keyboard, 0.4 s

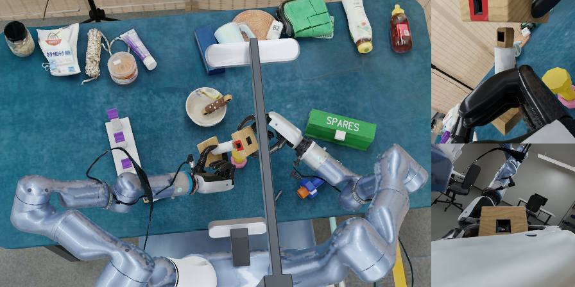R 77 1259 475, -91 -2 -42, -37 -41 83, 63, tips -9 84 129, -23 135 146, -25 79 89, -39 79 74, -58 82 68. L 10 1318 479, 13 16 98, 67 71 -21, 23, tips 3 97 119, 24 117 143, 24 77 86, 39 75 74, 56 75 66. Camera 1474, 0 94 35, 100 0 0

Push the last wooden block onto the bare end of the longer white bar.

R> a10 f9 x46 L> x23
